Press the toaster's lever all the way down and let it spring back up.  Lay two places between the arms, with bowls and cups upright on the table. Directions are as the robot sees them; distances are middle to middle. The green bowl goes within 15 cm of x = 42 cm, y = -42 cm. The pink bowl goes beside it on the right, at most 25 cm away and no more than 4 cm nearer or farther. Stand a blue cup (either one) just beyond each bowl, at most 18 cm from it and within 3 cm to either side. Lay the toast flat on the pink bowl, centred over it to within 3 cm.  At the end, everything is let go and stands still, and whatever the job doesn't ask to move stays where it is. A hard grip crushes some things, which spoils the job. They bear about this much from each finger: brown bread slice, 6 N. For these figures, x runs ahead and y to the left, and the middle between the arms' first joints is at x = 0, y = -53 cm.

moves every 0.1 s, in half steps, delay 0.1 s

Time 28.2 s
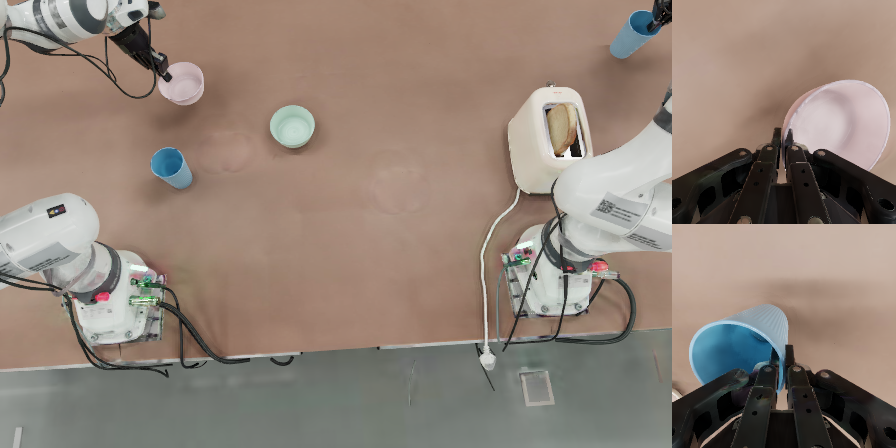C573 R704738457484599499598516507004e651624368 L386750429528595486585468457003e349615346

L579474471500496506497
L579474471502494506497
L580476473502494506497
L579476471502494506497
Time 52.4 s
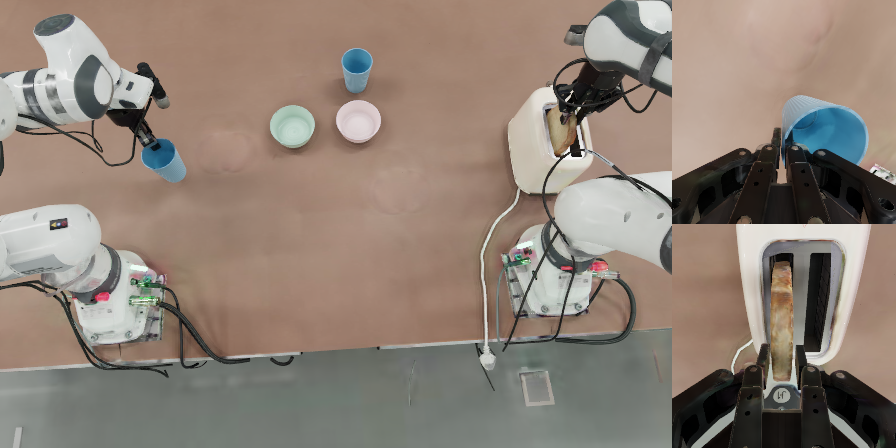C573 R625714374499598478600501501016e630606276 L387737372509599487555484418003e374598287

R508502498
R508500498
R506500496
R504500496
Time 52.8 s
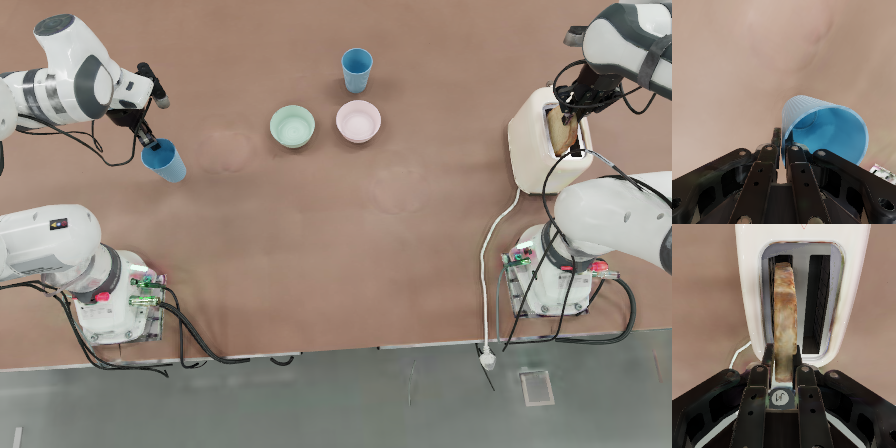C573 R626714374500598479600500502015e631606276 L387737372509599487555484418003e374598287

R504478498
R502458498
R502438498
R502422498
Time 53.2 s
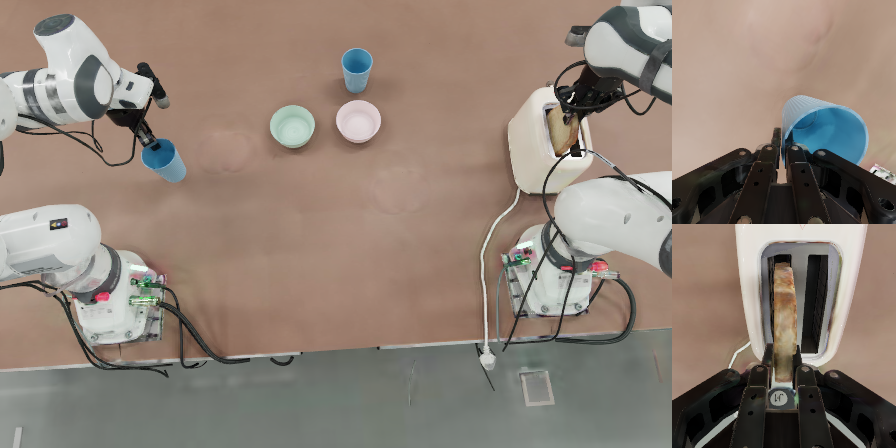C573 R626712374500598481600500502015e631608273 L387737372509599487555484418003e374598287

R502410500
R500406500
R498406500
R496408500
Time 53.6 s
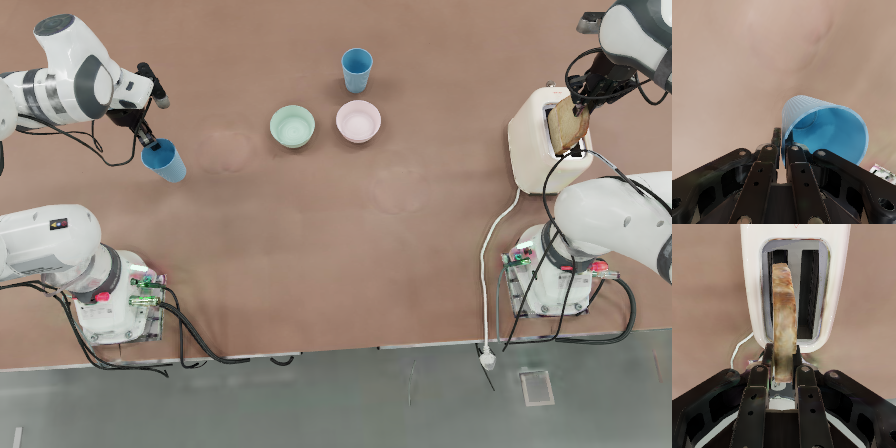C573 R627701374500598482600500502015e631610269 L387737372509599487555484418003e374598287

R494432500
R492454498
R490474498494498500500
R490482496494498500500
